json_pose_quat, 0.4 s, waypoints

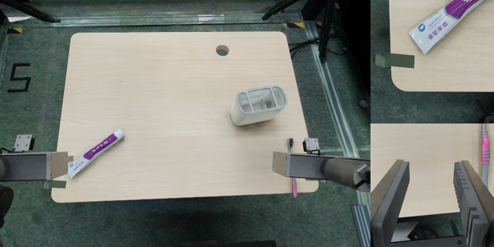R 379 -172 172, 31 -5 -95, -12 -99 1, 25. L 395 406 209, 30 1 -95, -1 -100 -1, 92. Camera 246 129 807, 35 -6 -93, -5 -100 4
{"right": {"position": [0.379, -0.172, 0.172], "rotation": [0.016, 0.985, -0.056, 0.160], "gripper": 0.025}, "left": {"position": [0.395, 0.406, 0.209], "rotation": [0.005, -0.988, 0.006, -0.153], "gripper": 0.092}}

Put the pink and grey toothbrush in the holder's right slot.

{"right": {"position": [0.415, -0.252, 0.077], "rotation": [-0.003, 0.998, -0.048, -0.043], "gripper": 0.045}, "left": {"position": [0.396, 0.408, 0.210], "rotation": [0.006, -0.988, 0.005, -0.154]}}
